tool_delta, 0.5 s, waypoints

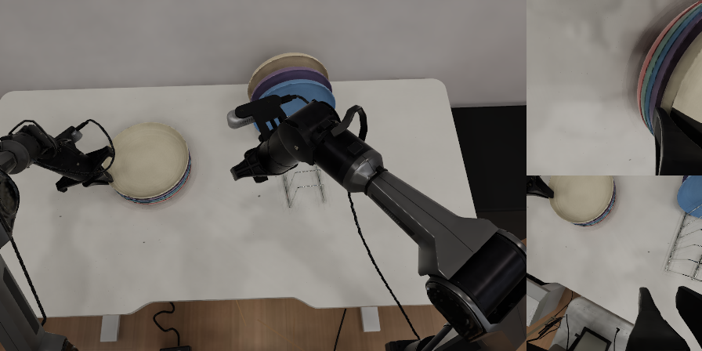R -8 692 325, -28 94 20, 87 16 47, 29. L -366 923 404, 34 94 10, 82 -35 45, 3. Camera 994, -1 91 41, 100 1 0

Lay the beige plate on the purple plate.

R500500500500500500501 L502499503500501500497
